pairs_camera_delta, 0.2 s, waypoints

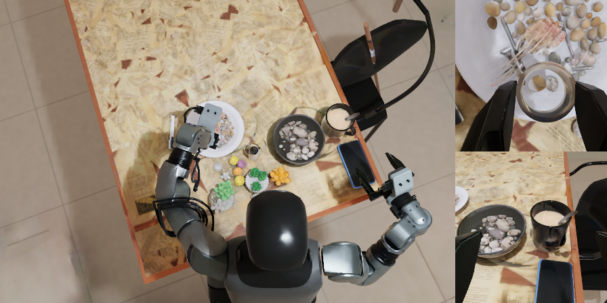R 368 31 1132, -43 -76 49, 90 -41 15, 82. L -56 -43 1302, 12 -4 99, 93 35 -9, 39. Camera 1311, 0 -26 -97

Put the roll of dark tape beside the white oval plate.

R: position x=+0 y=+0 z=+0 | L: position x=-63 y=+43 z=-13 rotation rx=+10.0 ry=+3.7 rz=-1.0 grip=-39
